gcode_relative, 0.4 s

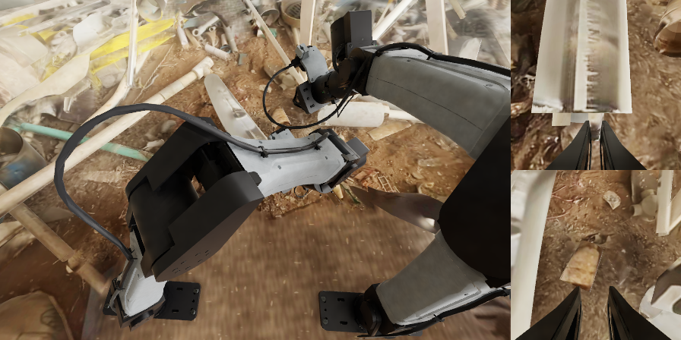R 473 -87 142, 50 38 -78, 61 -79 0, 25. L 317 -35 51, 50 41 -76, 62 -79 -1, 11. Camera 54 2 544, 45 4 -89, 5 -100 -1

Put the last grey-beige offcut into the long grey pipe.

T1 G91 G1 X0.0 Y0.0 Z0.0 A0.0 B0.0 C0.0 S24.7
T2 G91 G1 X3.8 Y2.5 Z0.2 A0.3 B-0.4 C0.4 S0.0
